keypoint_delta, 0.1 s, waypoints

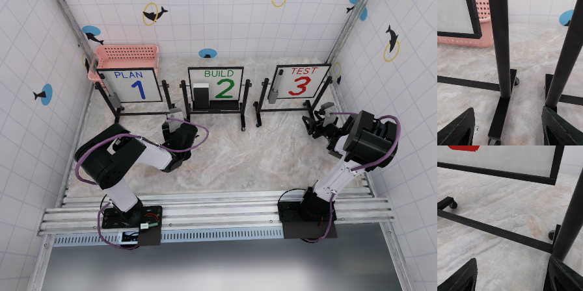R 383 802 579, -44 28 85, 89 2 46, 59. L -157 783 539, -26 28 92, 96 2 26, 54. Camera 881, 1 88 48, 100 -2 0

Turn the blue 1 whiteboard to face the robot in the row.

R498500499507500504500500498 L499499499501499502493500497
